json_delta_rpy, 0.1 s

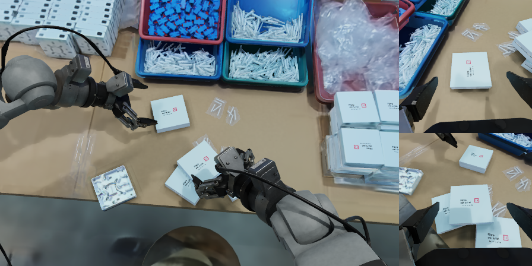R 522 -179 92, 43 59 -68, 81 -59 -1, 100. L 637 1 73, 40 -61 -68, -84 -55 0, 100. Camera 240 -239 852, 41 12 -90, 28 -96 0

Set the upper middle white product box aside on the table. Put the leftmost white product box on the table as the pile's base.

{"right": {"position": {"x": 0.3, "y": 2.1, "z": -0.4}, "rotation": {"roll": -0.1, "pitch": 0.0, "yaw": 0.2}}, "left": {"position": {"x": 1.9, "y": -5.8, "z": -1.5}, "rotation": {"roll": -0.2, "pitch": 0.2, "yaw": -0.4}}}
